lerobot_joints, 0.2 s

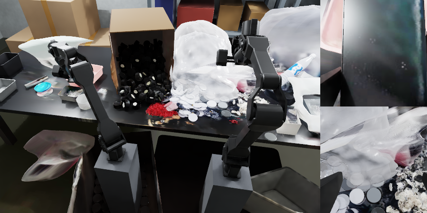R joints 1 70 74 -44 1 0, 354 -228 271, 75 -1 -66, 0 -100 2, 86. L joints 46 129 113 -52 16 37, 398 576 84, 45 6 -89, 10 -99 -2, 78. Camera -485 -30 714, 75 12 -65, 16 -99 0
{"right_j1.pos": 0.8, "right_j2.pos": 70.3, "right_j3.pos": 73.6, "right_j4.pos": -44.2, "right_j5.pos": 1.0, "right_j6.pos": -0.3, "right_grip.pos": 100, "left_j1.pos": 46.4, "left_j2.pos": 129.4, "left_j3.pos": 113.1, "left_j4.pos": -52.0, "left_j5.pos": 16.5, "left_j6.pos": 37.5, "left_grip.pos": 91}

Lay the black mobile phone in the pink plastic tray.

{"right_j1.pos": 0.8, "right_j2.pos": 70.3, "right_j3.pos": 73.6, "right_j4.pos": -44.2, "right_j5.pos": 1.0, "right_j6.pos": -0.3, "right_grip.pos": 100, "left_j1.pos": 44.8, "left_j2.pos": 137.4, "left_j3.pos": 124.7, "left_j4.pos": -53.8, "left_j5.pos": 18.1, "left_j6.pos": 41.8, "left_grip.pos": 44}
